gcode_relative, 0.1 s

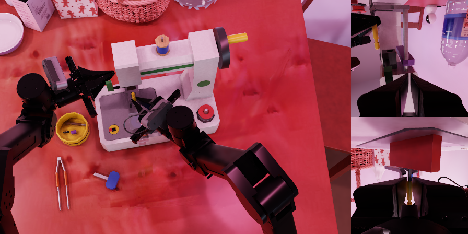R 424 47 107, 66 71 -23, -73 68 -1, 7. L 462 102 187, 41 -91 0, 91 41 0, 3. Camera -13 -43 1106, 36 -1 -93, -3 -100 0

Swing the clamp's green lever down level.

T1 G91 G1 X5.0 Y0.6 Z0.5 A0.0 B0.0 C0.0 S0.0
T2 G91 G1 X0.0 Y0.0 Z0.0 A0.0 B0.2 C0.0 S2.9
